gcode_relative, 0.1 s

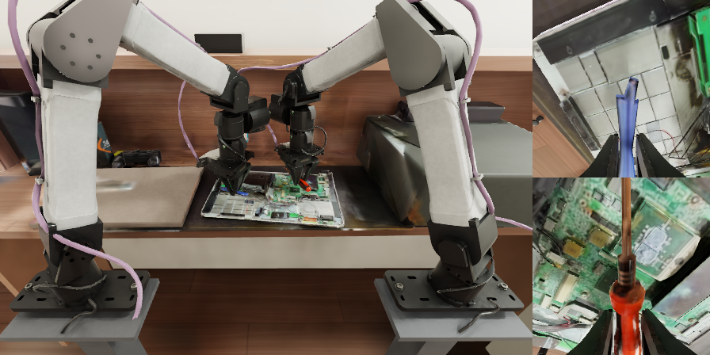R 305 -88 55, -4 -3 -100, 44 -90 1, 18. L 253 81 60, -2 1 -100, 90 -44 -2, 11. Camera -249 2 417, 84 0 -54, 0 -100 0

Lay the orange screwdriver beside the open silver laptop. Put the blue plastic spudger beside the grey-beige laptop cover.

T1 G91 G1 X-0.2 Y-0.3 Z-0.1 A0.0 B0.0 C0.0 S0.0
T2 G91 G1 X0.0 Y0.0 Z0.0 A0.0 B0.0 C0.0 S4.4
